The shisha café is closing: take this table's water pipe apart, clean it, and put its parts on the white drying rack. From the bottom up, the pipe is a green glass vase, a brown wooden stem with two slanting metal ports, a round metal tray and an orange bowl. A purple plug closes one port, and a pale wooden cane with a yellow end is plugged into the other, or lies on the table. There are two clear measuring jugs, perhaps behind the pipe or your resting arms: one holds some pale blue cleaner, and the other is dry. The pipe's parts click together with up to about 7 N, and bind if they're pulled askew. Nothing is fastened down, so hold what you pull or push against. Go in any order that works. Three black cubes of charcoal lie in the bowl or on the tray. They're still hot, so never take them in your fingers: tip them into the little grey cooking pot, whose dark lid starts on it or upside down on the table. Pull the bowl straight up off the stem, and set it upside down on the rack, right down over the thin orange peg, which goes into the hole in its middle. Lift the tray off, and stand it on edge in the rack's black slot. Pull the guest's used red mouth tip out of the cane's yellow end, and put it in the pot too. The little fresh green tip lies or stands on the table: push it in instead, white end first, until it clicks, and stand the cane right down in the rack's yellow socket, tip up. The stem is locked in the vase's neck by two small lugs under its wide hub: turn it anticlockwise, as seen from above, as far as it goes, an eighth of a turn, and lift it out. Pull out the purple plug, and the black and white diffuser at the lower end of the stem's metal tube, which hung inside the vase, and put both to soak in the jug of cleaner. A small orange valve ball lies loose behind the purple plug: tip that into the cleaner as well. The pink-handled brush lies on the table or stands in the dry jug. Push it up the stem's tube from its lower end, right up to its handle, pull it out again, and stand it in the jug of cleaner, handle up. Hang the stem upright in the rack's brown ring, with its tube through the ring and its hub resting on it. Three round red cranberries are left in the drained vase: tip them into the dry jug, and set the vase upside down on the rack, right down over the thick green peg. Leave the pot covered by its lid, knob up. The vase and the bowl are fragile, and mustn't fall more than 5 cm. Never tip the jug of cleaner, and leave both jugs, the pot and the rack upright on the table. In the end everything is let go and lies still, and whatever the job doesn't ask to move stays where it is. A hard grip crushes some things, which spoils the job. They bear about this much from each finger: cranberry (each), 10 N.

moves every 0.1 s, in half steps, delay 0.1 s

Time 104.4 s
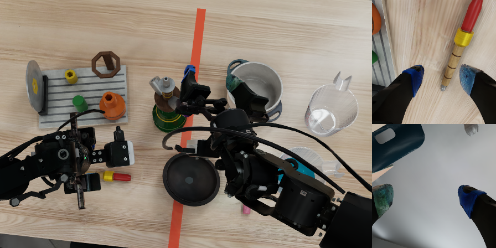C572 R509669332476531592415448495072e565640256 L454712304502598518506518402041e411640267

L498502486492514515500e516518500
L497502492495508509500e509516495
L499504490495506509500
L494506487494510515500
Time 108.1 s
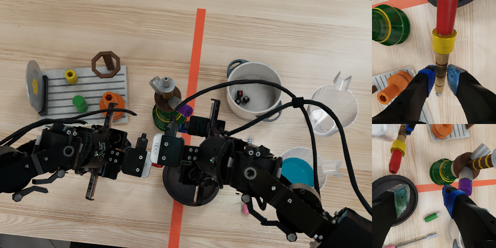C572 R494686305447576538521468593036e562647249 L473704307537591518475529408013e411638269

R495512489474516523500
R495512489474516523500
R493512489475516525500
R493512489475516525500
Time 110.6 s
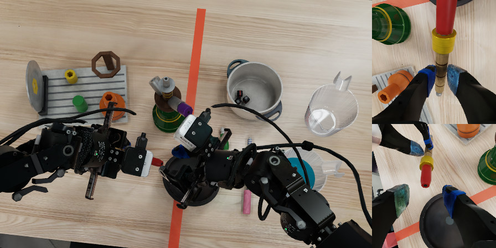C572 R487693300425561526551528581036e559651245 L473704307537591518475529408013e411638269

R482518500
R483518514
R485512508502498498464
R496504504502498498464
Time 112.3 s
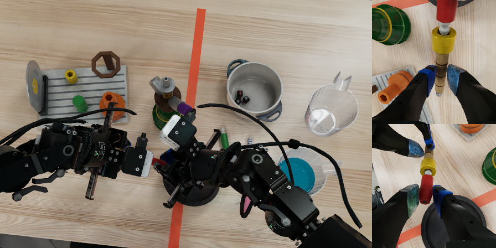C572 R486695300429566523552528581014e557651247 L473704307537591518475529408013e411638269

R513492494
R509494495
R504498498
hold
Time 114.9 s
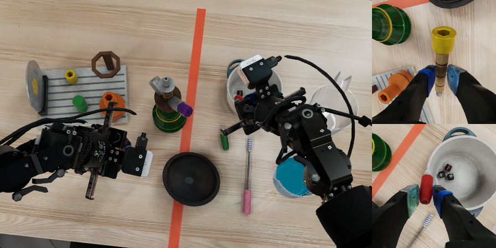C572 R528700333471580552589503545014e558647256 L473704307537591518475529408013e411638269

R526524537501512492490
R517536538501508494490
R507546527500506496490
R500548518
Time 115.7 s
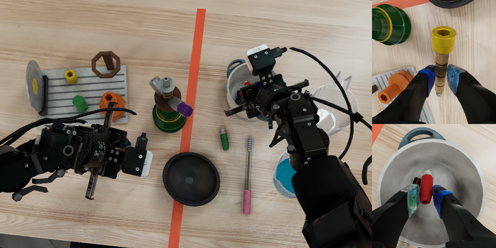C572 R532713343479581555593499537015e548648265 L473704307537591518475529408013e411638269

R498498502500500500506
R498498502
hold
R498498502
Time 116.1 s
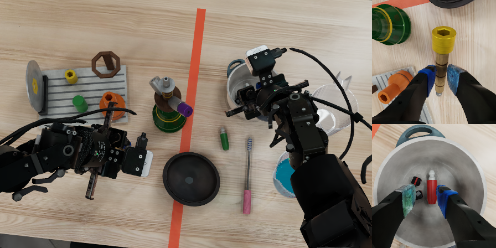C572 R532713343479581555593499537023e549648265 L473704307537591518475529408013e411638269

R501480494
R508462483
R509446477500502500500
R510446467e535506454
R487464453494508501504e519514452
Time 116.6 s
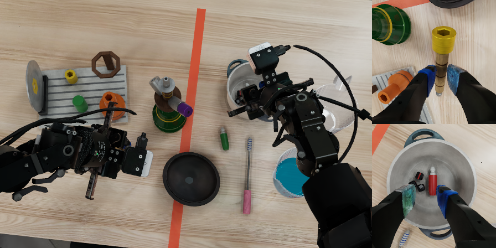C572 R532704339479582553593499537023e554648260 L473704307537591518475529408013e411638269

R479486438490516497500
R476500434487516495500
R471510439485512496506
R469518443485512494506
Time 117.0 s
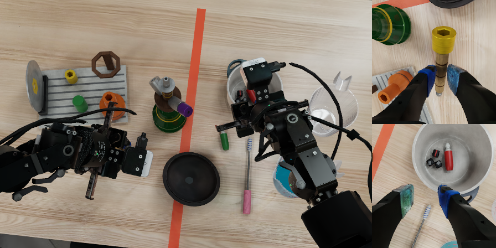C572 R528703327487587548597500526028e555651252 L473704307537591518475529408013e411638269

R468522445485512494500
R471518461490506497500
R479518474492504499500
R485522478490506497500
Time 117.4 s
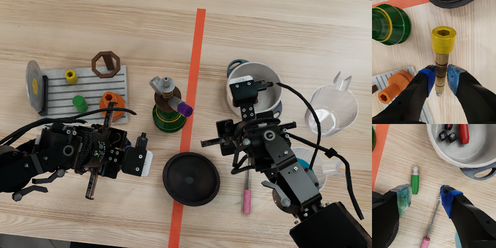C572 R524706320493590542598498519032e553653250 L473704307537591518475529408013e411638269

R481526476489504495500
R488522481491504495500
R490520483492504497500
R494516487494504499500
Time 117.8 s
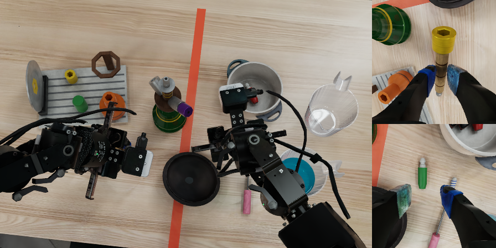C572 R520710316497593537599497517032e551654251 L473704307537591518475529408013e411638269

R494514487494502499500
R494514487494502497500
R492514487494502497500
R493512489
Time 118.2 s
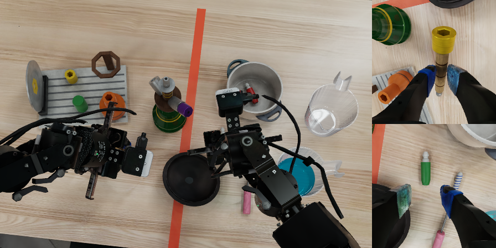C572 R519712314498594534599497515032e549655251 L473704307537591518475529408013e411638269

R499508494
R502506496
R502504496
hold
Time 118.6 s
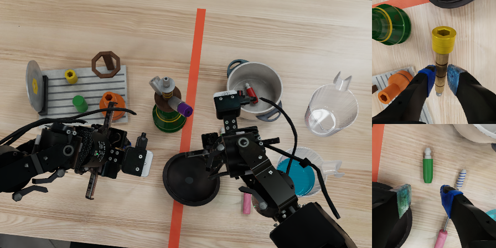C572 R519713313499595532599496515032e548655251 L473704307537591518475529408013e410638268

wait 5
R499518510 L502502496511506495490
R497536523500502502500 L503504492525512487490
R498540518 L498506484526514485490
R502532518 L496508482525514487490
R501518508500502500468 L495506489527514489490
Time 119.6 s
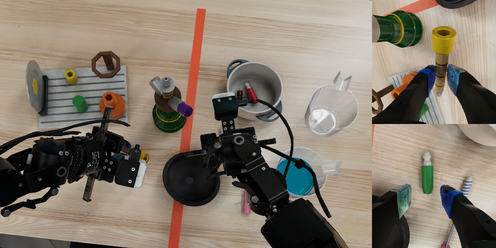C572 R519721316499595532599496514032e545656253 L473703308547581534471551419013e408637264

R500504504500502500468 L495508489525514487490e490506467
R498498502500500500483 L495508491525512487490e492510465
R496498502500500502488 L491508495527510487490
R496498504500500502488 L495508493527512487490
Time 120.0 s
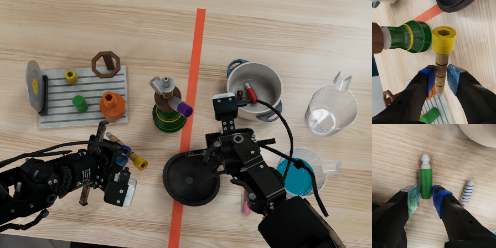C572 R519722316500595532599496514013e544656253 L473703307559567545470570435013e406637259

R498498504500500500488 L497508492527512487490
R500476496498500502490 L497510490527514487490
R499458488 L497510492527514487490
R479456472495494509490 L497510492523510489490
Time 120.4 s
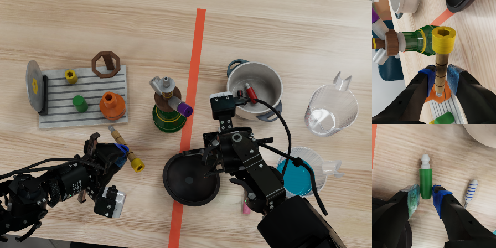C572 R517718316497595532599498515013e545656253 L473703307569550552473585455013e406639257

R463464458490488515490 L497508492519508492490e510520481
R452472451488486519490 L499506492517510492490e510522481
R454472453490488517490 L496504498509504495490
R454472451490486515490 L496504500
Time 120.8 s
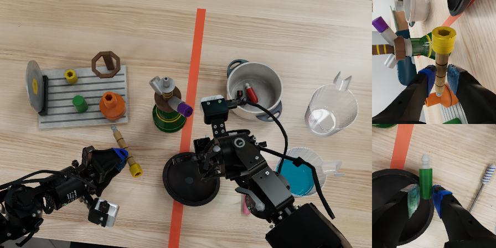C572 R509711307485596524597510523013e548656250 L472704306575540553475591467013e408642255

R452474449488486518490
R470484467491490511490
R468486467491492511490
R455480461487490514490
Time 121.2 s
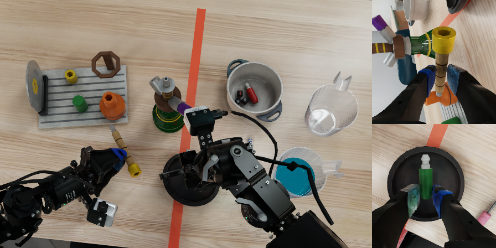C572 R501707300474595516594520528013e548656248 L472704306575540553475591467013e408642255

R444476452486488516490
R445476456488488516490
R447480456486488516490
R460486464487490512490
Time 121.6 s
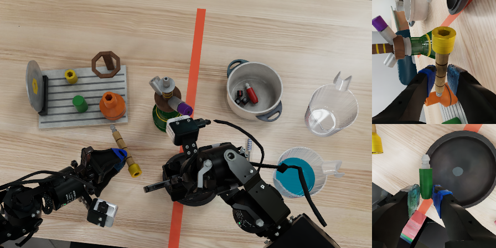C572 R491702291464593505588533533013e547657248 L472704306575540553475591467013e408642255

R469488471491492507490
R471490477493494507490e503496512
R476492481493494507490e506494515
R484494488496496504490
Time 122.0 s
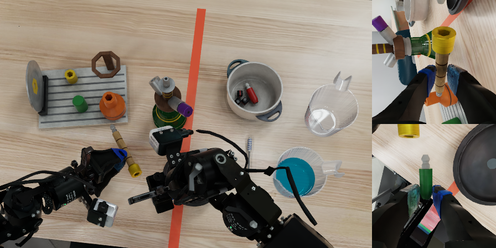C572 R484701285458591496584541536013e545657249 L472704306575540553475591467013e408642254

R491496493498498502490 Le503506490
R490498499 Le503506490
R491500505
R487500510498498502490e501492524
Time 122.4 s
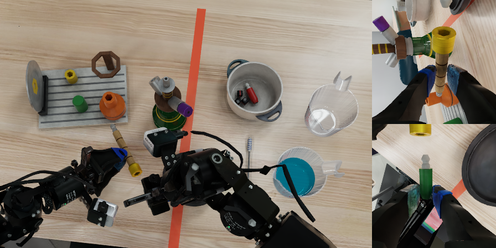C572 R483700286457590496584541536013e545657250 L473704306575539553476591467013e408643253

R489500509e503490526
R497502508
hold
hold
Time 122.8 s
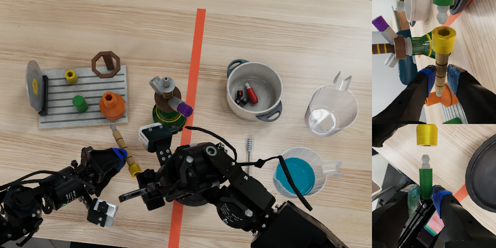C572 R481700287457590495583542536013e545656253 L472704306575540553475591467013e408643253

hold
hold
R496502504498500500490
R495504509496500498490
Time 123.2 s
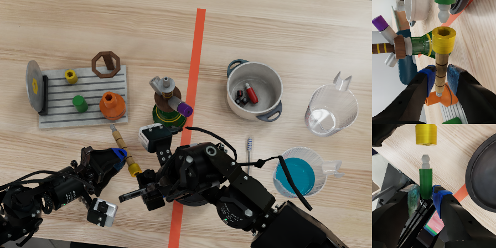C572 R481700287457590494583542536013e544656254 L472704306575540553475591467013e408643253

R495504513
R495502511
R495502509
R495502509e502492516
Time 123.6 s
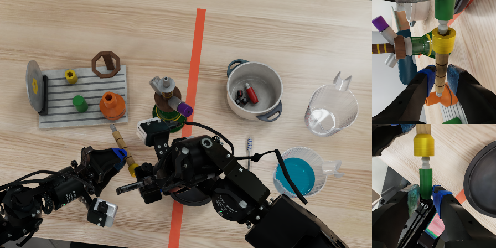C572 R480701290457590493584542534013e543655256 L472704306575539553475591467013e408643253

R497502508e504492516
R497502512
R499502510
R501500506
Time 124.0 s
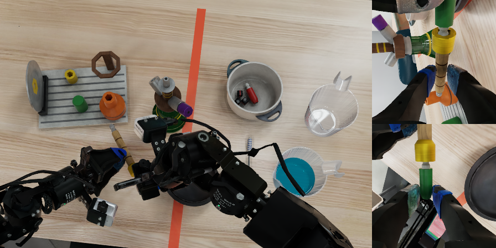C572 R479701291457590492584543534013e543655258 L472704306575540553475591467013e408643253

hold
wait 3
R497500508
R493502513
R491502511
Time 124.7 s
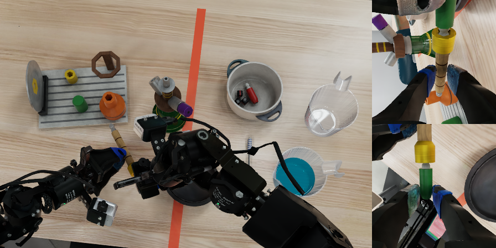C572 R479701291457590492584543534013e542655259 L472704307574540554475591467013e408643253

R493502511
R491502513502500502490
R493502511
R495500509e503492512
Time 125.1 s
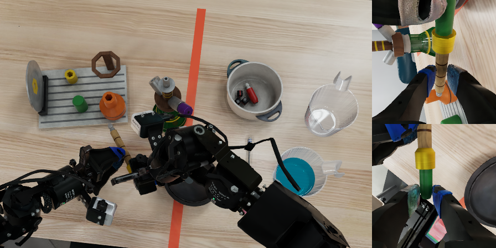C572 R478702293457590491583543535013e541654260 L471704307574541554474591467013e408643253

R497498506e505492509 L506498497
R499498510 L506498495
R499500506 L506498497
R499500506 L506498497
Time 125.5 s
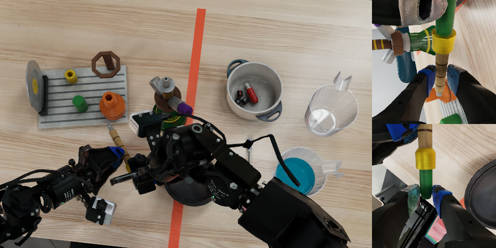C572 R477702293457590491583543536013e541654261 L471704307573541554474591467013e408643253

R498498504 L506498497
R498500504 L506498497
R498500504 L506498497
R498500504 L506500497
R498498504 L506498497
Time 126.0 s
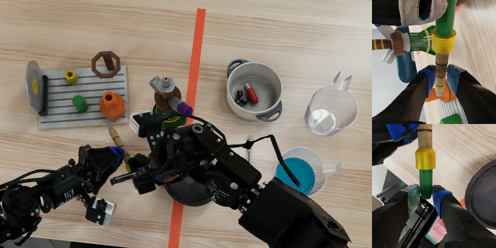C572 R477702293457590491583543535013e541654261 L471705307573541554475591467013e408643253

R498498502 L504498498
L504498498
L504498498
L504498498
L504498498
L504498498
L504498498
R507502493 L504498498
R514504484500498498490 L504498498
R513502486500498498522
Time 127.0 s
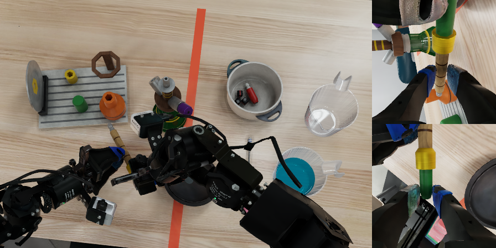C572 R478702292456590492583543536013e542654261 L472704307574540553475591467013e408643253

R507502491498498498522
R505504489496498498516 L491504507
R506504485494498497500 L476508517501490506490
R506504483494498497500 L481506512501492506490
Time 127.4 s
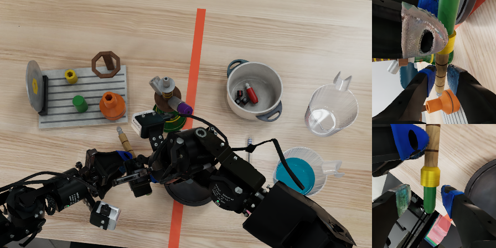C572 R478701293456589495583543536033e543654260 L475703305577538551476591468013e409643253

R506504485494496497500 L487506508500496504490
R505504489 L492504503
R510488497 L494504503
R513470505498502500500
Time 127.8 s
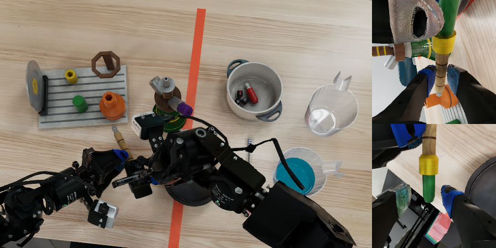C572 R478701291457590492583543536033e543653260 L473704306575540552475591467013e409643253

R519458508
R523450507
R514468502 L488492518497488490490
R504488502e515486510 L476486535493478479490
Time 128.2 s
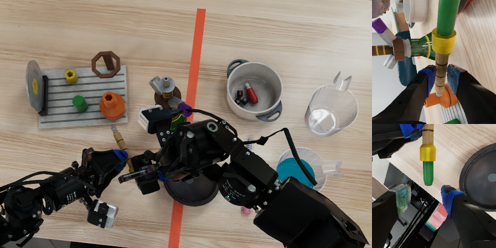C572 R482693293457590493583542536033e547651261 L472704307574539554478591465013e409643253

R507504507515496504508e524492495 L470482540493474473490
R516510520531494506508 L472484537493474473490
R518512520533494510511 L474484537493476473490
R516510518534494512507 L472482537493476473490e512516482
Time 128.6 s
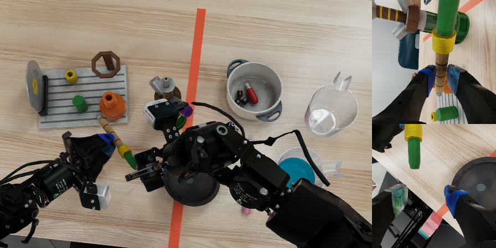C572 R484694297452587507580540545044e551650259 L466700315570528566504591458013e410645252

R516510520534494512511 L470482540491474473490e514518482
R515508522533496510508 L470486538489472471490
R517510526533496510511 L474486535491474471490
R519510526533496510508 L474486535493476471490
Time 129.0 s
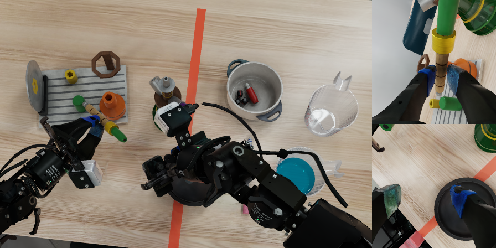C572 R486695302443578527574534557058e556650252 L459696323561519577530585456013e412647250

R524514529531496508508 L476486535493476473490
R522516530531496508500 L476486535491476473490
R522514532533496510500 L478486533493476471490
R522516530531496510500 L478486533493474471490
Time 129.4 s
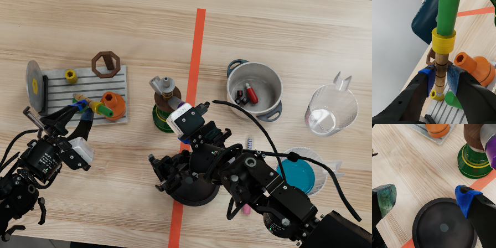C572 R489696309436563544570524567065e558650249 L454693331550512586554574459013e414650250

R522514538531496508500 L480488533493474471490
R519510544533496510500 L482488534493474471490
R519510544533496510500 L484490532493476471490
R517512542533496510500 L484488532493476471490
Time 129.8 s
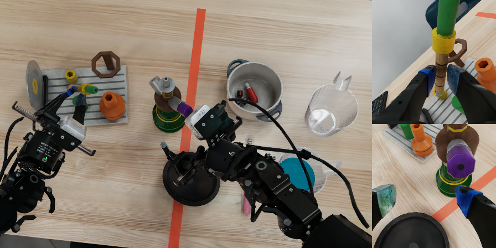C572 R494698317431545556567511573065e557651249 L450692336536508593574558466013e417652249

R521512544533496510500 L484488532493474471490
R523516542531496508500 L486488532493474471490
R517514524517498504500 L487490530495476470490
R507510507 L487488530495476470490
